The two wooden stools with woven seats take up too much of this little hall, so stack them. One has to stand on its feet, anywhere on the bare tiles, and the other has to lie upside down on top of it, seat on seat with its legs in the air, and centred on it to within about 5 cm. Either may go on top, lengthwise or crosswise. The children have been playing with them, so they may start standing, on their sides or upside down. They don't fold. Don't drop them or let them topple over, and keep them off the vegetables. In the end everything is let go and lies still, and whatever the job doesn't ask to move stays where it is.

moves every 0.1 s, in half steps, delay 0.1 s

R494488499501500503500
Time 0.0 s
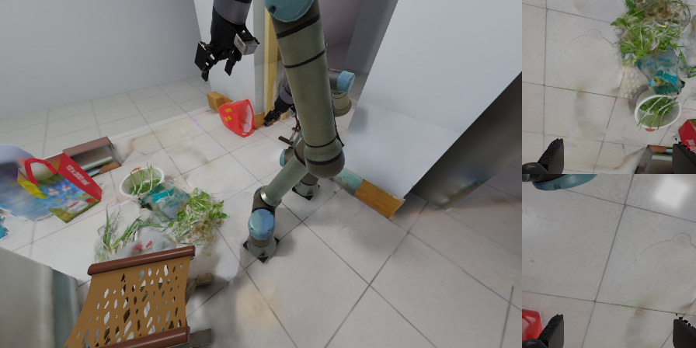C546 R511621466459587528438496422087 L464546402460586531436498424088

R478456493499500509500
R455410489501498517500
R434364480500498526500
R417324474500498533500
R405294467501498540500
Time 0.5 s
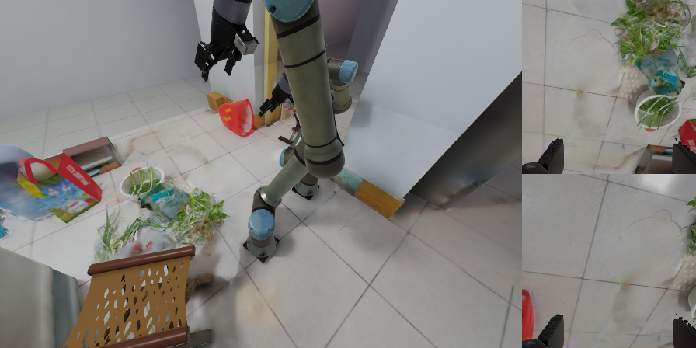C546 R502603464448581527440488421087 L464546402460586531436498424088

R400274464500500545500
R402262460498502548500
R408260462496504547500
R416264461496504547500
R426280463496506545500
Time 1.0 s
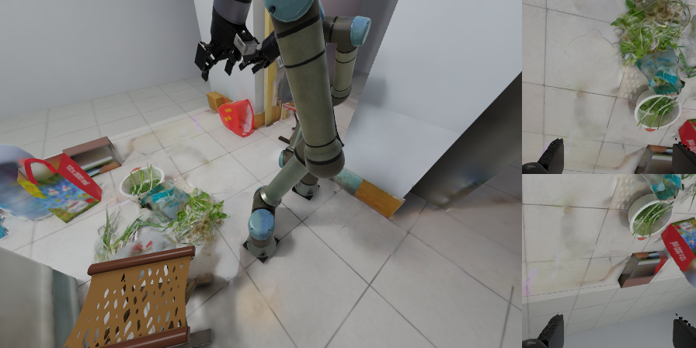C546 R481550456423557527447466422087 L464546402460586531436498424088

R439300466495508542500
R453330473496508537500
R466362479497506531500
R477400483498504522500
R486438489497504512500
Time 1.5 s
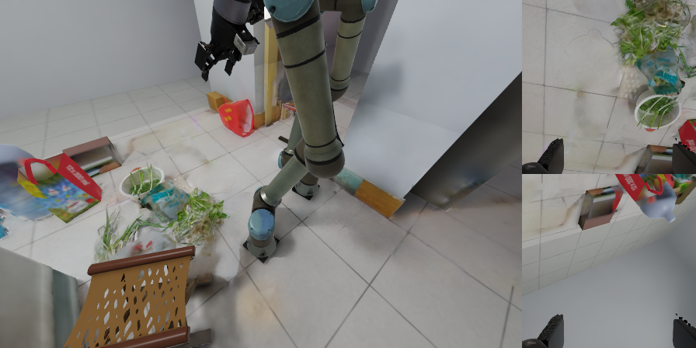C546 R469509450411533530456449426087 L464546402460586531436498424088

R493474493
R497494498
hold
hold
hold
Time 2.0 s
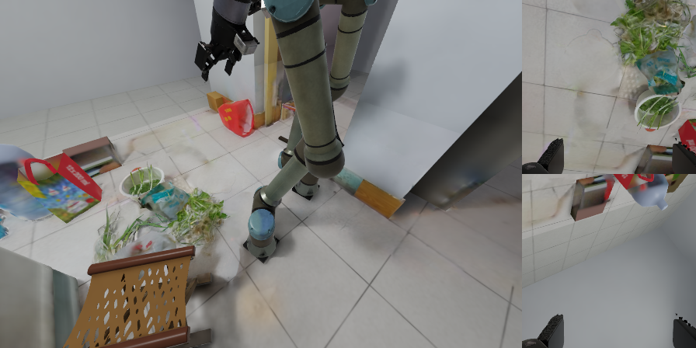C546 R468504449410530531457446427087 L464546402460586531436498424088

hold
R500500504500502500500
R496502518499508502500
R491502541499518502500
R485504566499530502500
R483506591496538502500
R482510612495546504500
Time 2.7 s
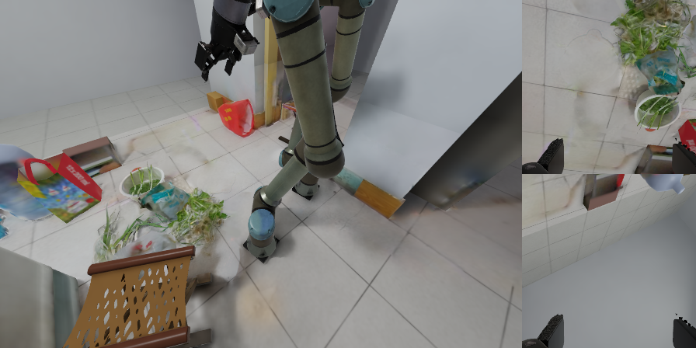C546 R466504458414529543448445434087 L464546402460586531436498424088

R486514633495550504500
R492516648497556505500
R504520667497558505500
R516522682497560505500
R530526693497560505500
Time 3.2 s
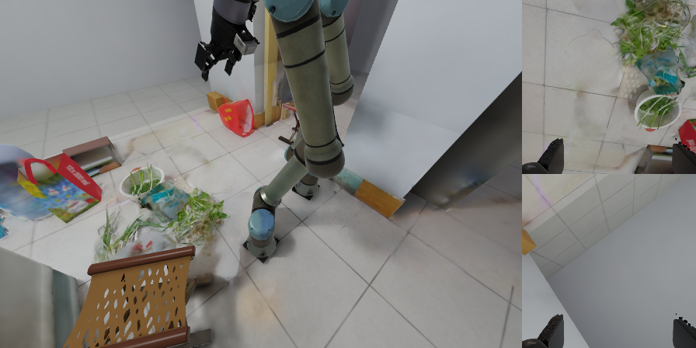C546 R465508491438528574429441463087 L464546402460586531436498424088

R546530694499560506500
R560532691499558506500
R574532680501554506500
R580530666500550504500
R581528645500544504500
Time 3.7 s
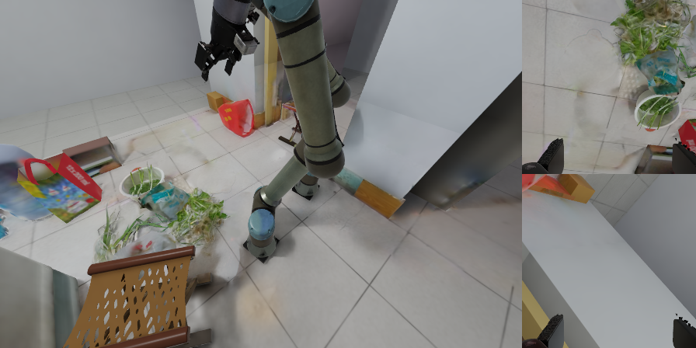C546 R478514535476527593423437499087 L464546402460586531436498424088

R574522619500536504500
R561518588501526503500
R536512551502516501500
R514506523500506500500
R501502506
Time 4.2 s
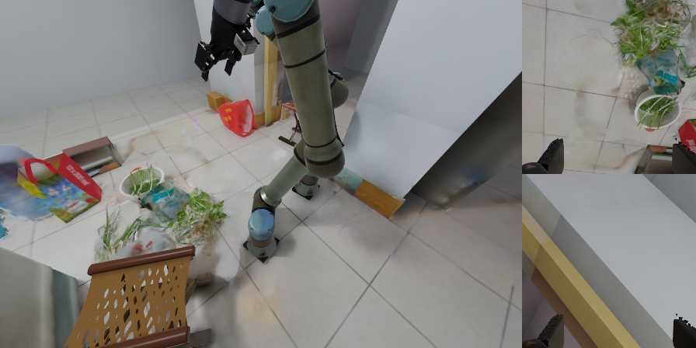C546 R492518557498527596426435516087 L464546402460586531436498424088

hold
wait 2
L492504505501502498500
L468516520502508497500
L436536545505516492500
L407562577506524487500
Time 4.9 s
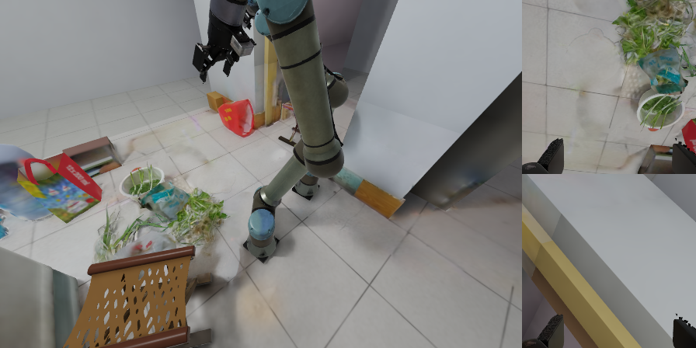C546 R492518557498527596426435517087 L460548404462586533433499425088

L392590605509530482500
L392624635508534479500
L408656659510538476500
L437690680510542473500
L473718691509544470500
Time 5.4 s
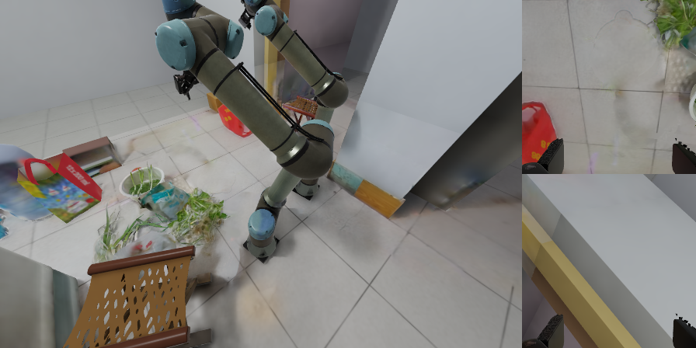C546 R492518557498527596426435517087 L438574433486588546418516445088

L518740690506544471500
L563752678505542470500
L554662607503526480500
L577658588502524482500
L603674583503526480500
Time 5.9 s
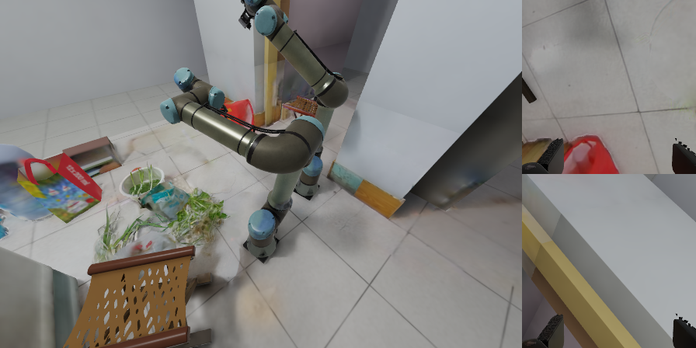C546 R492518557498527596426435517087 L444622469519585549411536473088

L652726593500534474500
L649692560500530477500
L636658535497524482500
L607616517500518486500
L568570507498510492500
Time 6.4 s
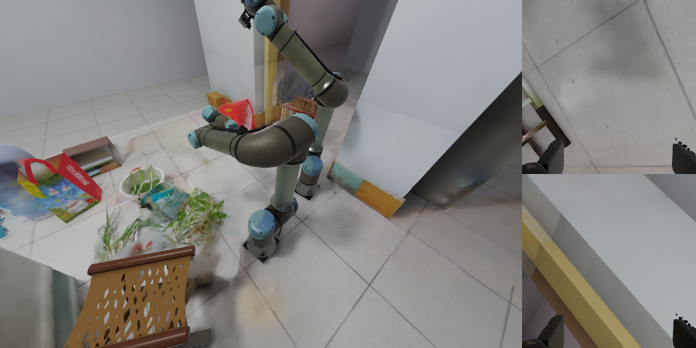C546 R492518557498527596426435517087 L474664484543580543414550492088

L531530500500504496500
L507508500
hold
hold
hold
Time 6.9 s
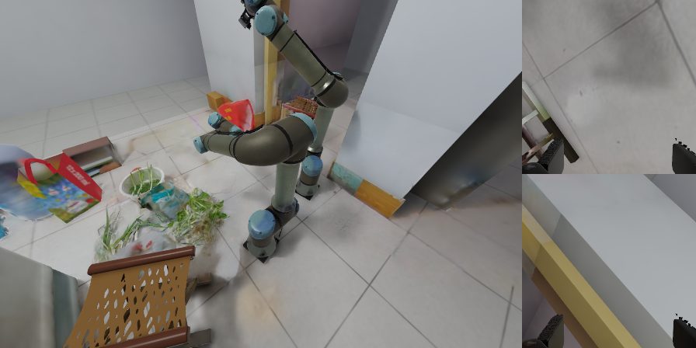C546 R492518557498527596426435517087 L480670484546579541415553494088

L500500507502502501500
L502500523504504505500
L507500549507506507500
L515502578511510512500
L525504603516514512500
L539504623521516515500
L555506638525518516500
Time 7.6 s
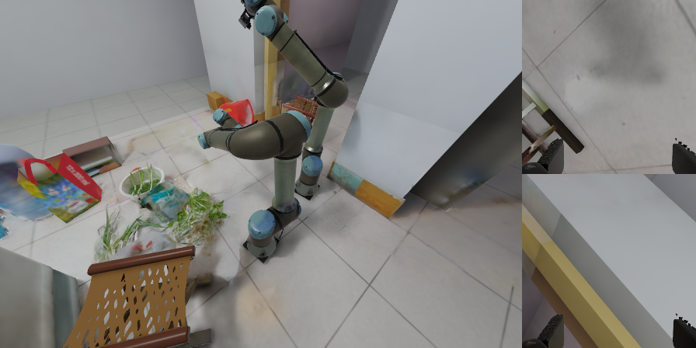C546 R492518557498527596426435517087 L483671500543578545411546505088

L578508650529520518500
L600512657532522517500
L625512658535522515500
L648516652538524512500
L670518639539524510500
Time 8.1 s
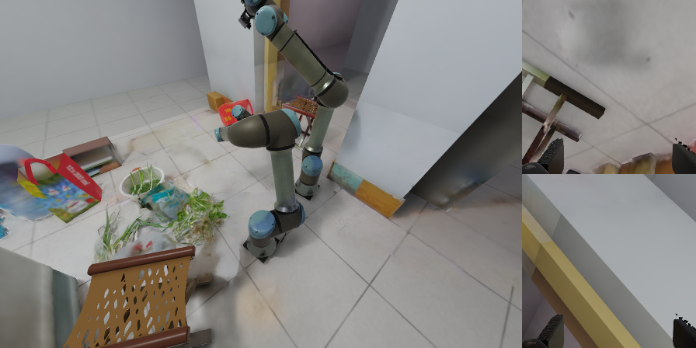C546 R492518557498527596426435517087 L505672535542571557409529530088

L688522622538524507500
L702524600539524505500
L707526577537524502500
L704528554535522501500
L698528534533520497500
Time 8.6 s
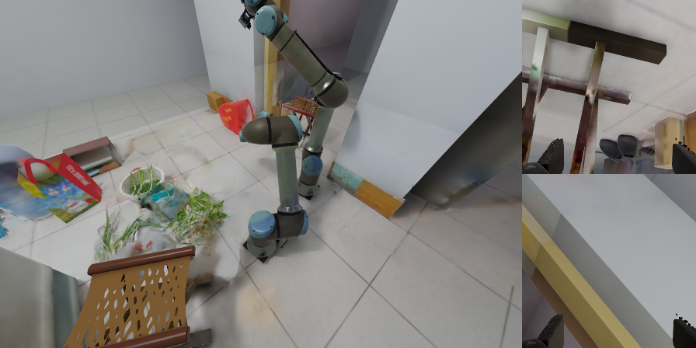C546 R492518557498527596426435517087 L549677560551553568417512554088

L682528515530518497500
L660524501525516494500
L630522492519514496500
L596518489515510495500
L560512490508508498500
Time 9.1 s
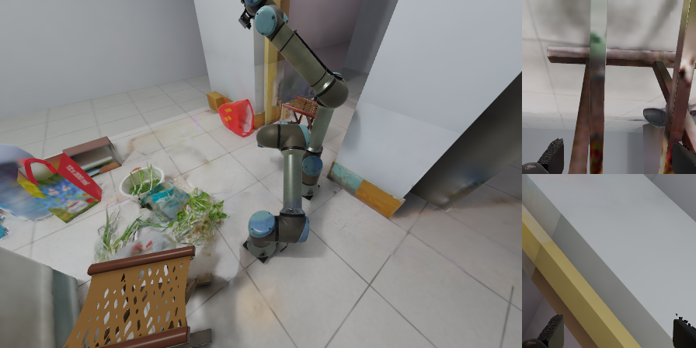C546 R492518557498527596426435517087 L586683562562537570425502566088

L526504495
L507502500
hold
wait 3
L509506508501500498500
L517510515
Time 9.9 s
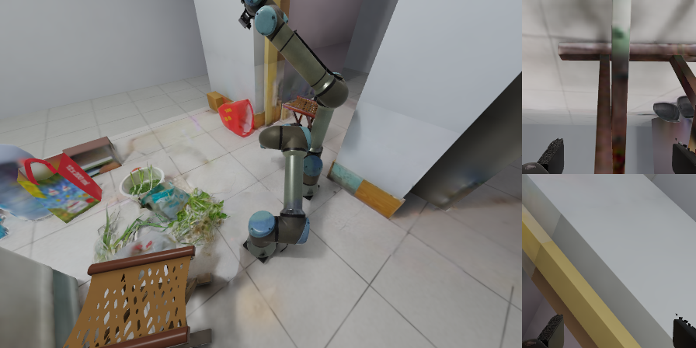C546 R492518557498527596426435517087 L592684561564534569426500568088

L522512521504500498500
L522512521
L522514521504498498500
L521514520
L515510517502500497500
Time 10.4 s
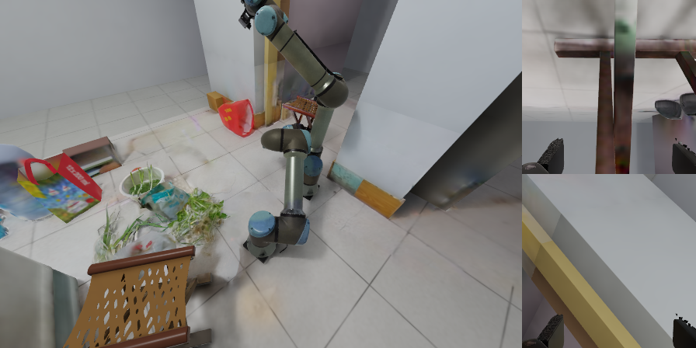C546 R492518557498527596426435517087 L596687566564532570426500567088

L515510517
L519512519502500497500
L522514521
L522512521504500498500
L521512520
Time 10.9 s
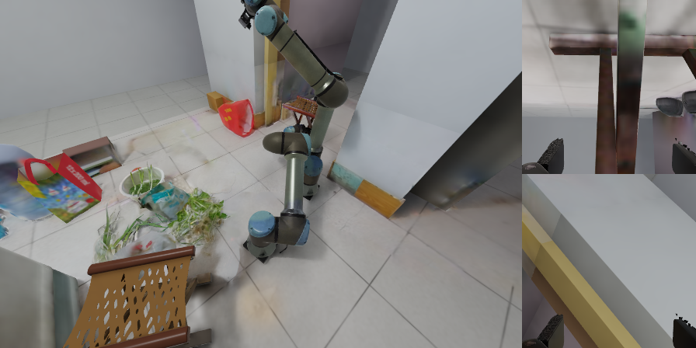C546 R492518557498527596426435517087 L601689570564529571426500567088

L521514520502500497500
L518512516
L508508510501500498460
L502502504502500501460
L500500500500500500460
